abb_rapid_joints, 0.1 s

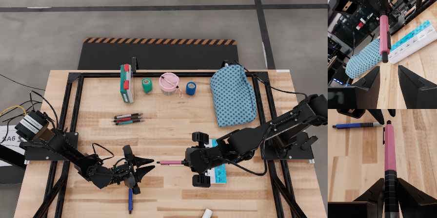R joints 23 91 72 -37 16 19, -110 -68 186, 5 59 -81, 100 -4 3, 13. L joints -35 104 32 59 -52 34, -108 63 147, 31 -94 -14, -71 -13 -69, 18. Camera -305 5 1044, 43 1 -90, 0 -100 -1
T_ROB_R: MoveAbsJ [22.8,91.5,71.9,-37.1,15.5,19.0], vmax, fine, tool0;
T_ROB_R: g_MoveTo 13.1;
T_ROB_L: MoveAbsJ [-34.8,104.2,32.5,58.8,-51.7,33.9], vmax, fine, tool0;
T_ROB_L: g_MoveTo 18.1;

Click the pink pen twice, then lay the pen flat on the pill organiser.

T_ROB_R: g_MoveTo 0.0;
T_ROB_L: MoveAbsJ [-34.8,104.3,32.5,59.0,-51.7,33.9], vmax, fine, tool0;
T_ROB_L: g_MoveTo 0.0;
